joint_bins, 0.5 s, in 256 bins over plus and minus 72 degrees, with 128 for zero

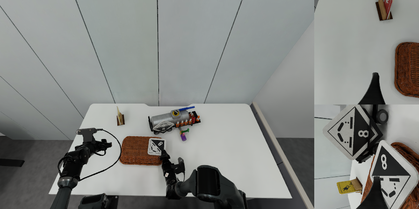R joints 80 123 -43 79 -61 63, 244 -3 103, 91 15 -39, -36 -19 -91, 60. L joints 9 54 -36 -5 35 4, 258 342 252, 61 7 -79, 11 -99 0, 59. Camera -60 24 955, 63 2 -77, 1 -100 -2

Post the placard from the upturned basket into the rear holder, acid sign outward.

120 128 124 123 131 125 152 128 128 128 128 128 128 153
